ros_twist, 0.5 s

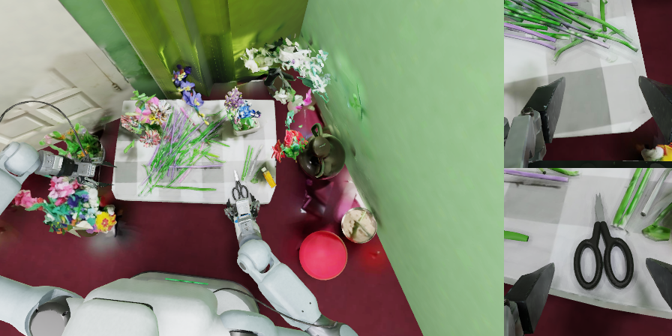R 366 -161 41, 63 24 -74, 35 -94 -1, 77. L 385 285 98, 0 -67 -74, -100 0 0, 61. Camera 267 -216 1441, 15 2 -99, 11 -99 0

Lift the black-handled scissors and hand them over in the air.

right_twist: {linear: {x: 0.022, y: 0.002, z: -0.048}, angular: {x: -0.01, y: 0.00, z: -0.01}}
right_gripper: {position: 0.077}
left_twist: {linear: {x: 0.000, y: 0.000, z: 0.000}, angular: {x: 0.00, y: 0.00, z: 0.00}}
left_gripper: {position: 0.060}
